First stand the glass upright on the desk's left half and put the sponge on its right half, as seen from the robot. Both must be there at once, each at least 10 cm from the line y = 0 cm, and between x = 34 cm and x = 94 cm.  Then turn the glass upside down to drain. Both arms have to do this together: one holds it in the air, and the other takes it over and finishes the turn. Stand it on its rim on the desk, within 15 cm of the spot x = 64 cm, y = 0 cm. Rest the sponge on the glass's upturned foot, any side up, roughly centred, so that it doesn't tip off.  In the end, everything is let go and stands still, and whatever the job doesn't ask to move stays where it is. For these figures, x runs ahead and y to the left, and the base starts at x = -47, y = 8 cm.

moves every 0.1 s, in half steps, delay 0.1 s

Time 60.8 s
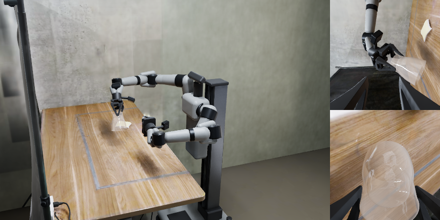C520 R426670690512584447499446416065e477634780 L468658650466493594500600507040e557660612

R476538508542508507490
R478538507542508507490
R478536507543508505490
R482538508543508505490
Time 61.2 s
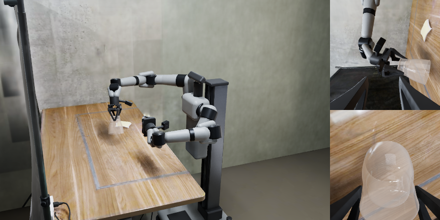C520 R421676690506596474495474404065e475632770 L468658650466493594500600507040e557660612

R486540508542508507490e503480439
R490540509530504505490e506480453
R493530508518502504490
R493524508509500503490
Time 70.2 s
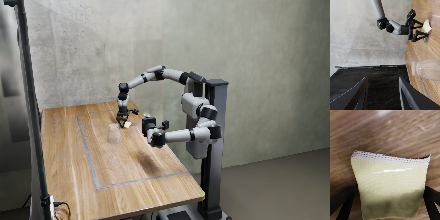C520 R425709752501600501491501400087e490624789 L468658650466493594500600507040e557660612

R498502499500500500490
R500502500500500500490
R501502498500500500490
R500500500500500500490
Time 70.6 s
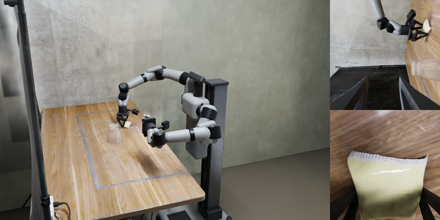C520 R425709752501600501491501400071e490624789 L468658650466493594500600507040e557660612

R499500502500500500490
R500502500500500500495
R500502500500500500495
R500460500500500500495
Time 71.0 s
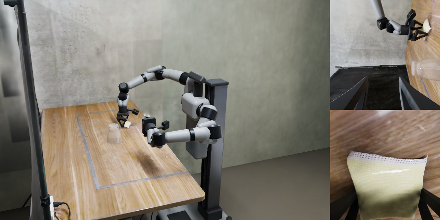C520 R425709752501600501491501400069e491624789 L468658650466493594500600507040e557660612

R500420500500500500505
R496390500
R492384499
R495390490
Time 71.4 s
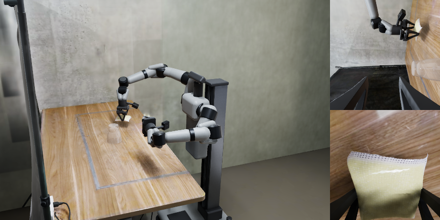C520 R426695751502600501490501400069e493620788 L468658650466493594500600507040e557660612

R496394477
R492414440
R489434415
R490468411
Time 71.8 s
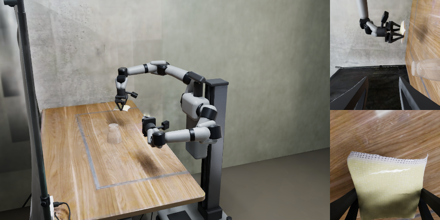C520 R425676744502600500490500401069e494615784 L468658650466493594500600507040e557660612

R491488420
R491496431
R492496429
R493500427
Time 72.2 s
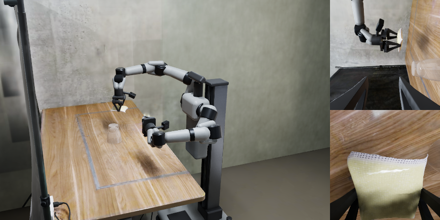C520 R423672729501600500490501400069e490614776 L468658650466493594500600507040e557660612

R494504428
R493504427
R493502427e483502441
R493504427e487502438
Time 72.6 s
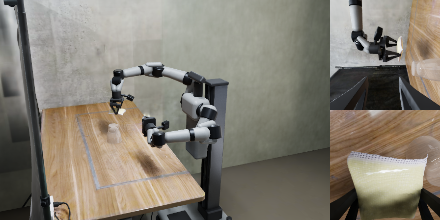C520 R421672714501600500490500400069e486615767 L468658650466493594500600507040e557660612

R494508428
R496506424
R494510434
R496514458
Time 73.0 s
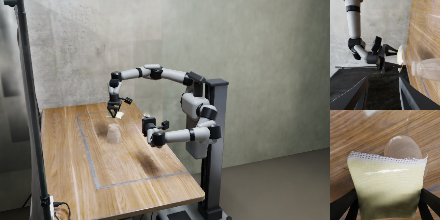C520 R420673700501600500491500400069e483616756 L468658650466493594500600507040e557660612

R497524478
R497528486
R496528488
R497524486e501506479
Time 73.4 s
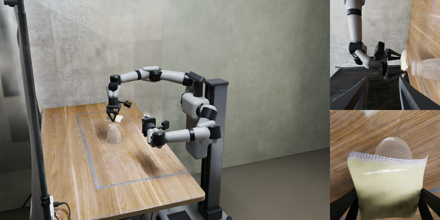C520 R419676695501600501491501400069e482618752 L468658650466493594500600507040e557660612

R497522490e503504480
R500516489
R502506484
R498508487
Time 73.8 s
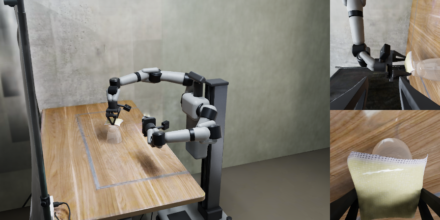C520 R419681693502600502490502401069e481620749 L468658650466493594500600507040e557660612

R497512490
R498512493
R499508497
R498504499
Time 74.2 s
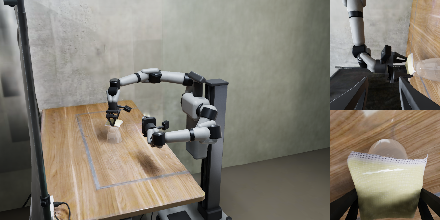C520 R419682691501600501491501400069e481620748 L468658650466493594500600507040e557660612

R498502499
hold
hold
R498504499
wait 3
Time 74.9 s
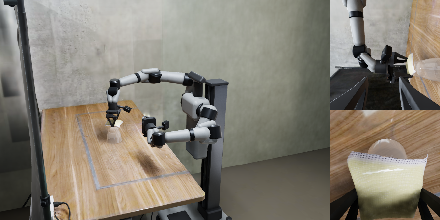C520 R419682691501600501491501400069e481620748 L468658650466493594500600507040e557660612

hold
R500500500500500500521
R500500500500500500521
R500502500500500500513
hold
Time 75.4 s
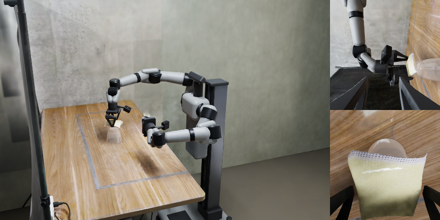C520 R419682691501600501491501400088e481620748 L468658650466493594500600507040e557660612

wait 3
R500474500
R499446502
R505422510
R510412514
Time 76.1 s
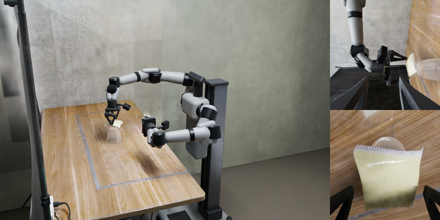C520 R418679692502600501489501401088e481620747 L468658650466493594500600507040e557660612

R515416529
R514420548
R510452536
R505482515
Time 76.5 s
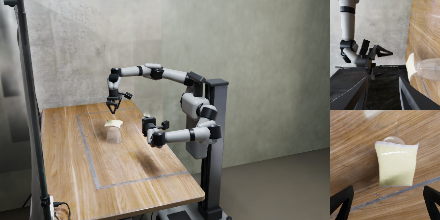C520 R421661697501600500489500401088e485614751 L468658650466493594500600507040e557660612

R506500502
R504500499
hold
R504500501
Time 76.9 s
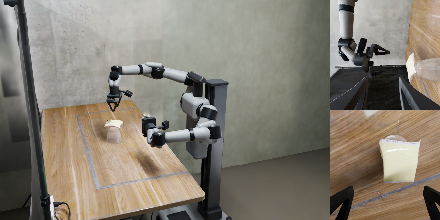C520 R421660698501600500489500401088e486613752 L468658650466493594500600507040e557660612

hold
hold
hold
hold
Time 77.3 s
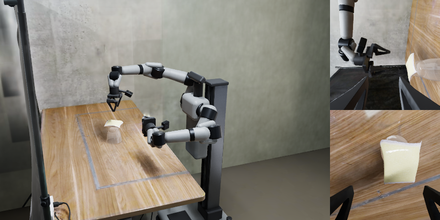C520 R421660698501600501490501401088e486613752 L468658650466493594500600507040e557660612

hold
hold
hold
hold
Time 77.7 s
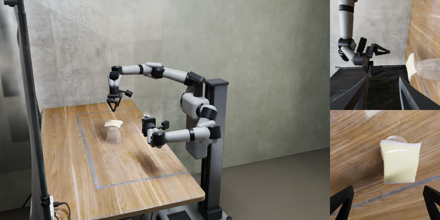C520 R421660698501600501490501401088e486613752 L468658650466493594500600507040e557660612

hold
hold
hold
hold
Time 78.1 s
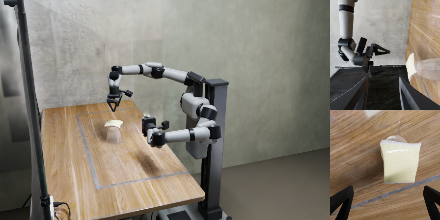C520 R421660698501600501490501401088e486613752 L468658650466493594500600507040e557660612

hold
hold
hold
hold
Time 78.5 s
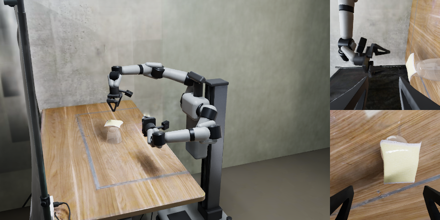C520 R421660698501600501490501401088e486613752 L468658650466493594500600507040e557660612

done
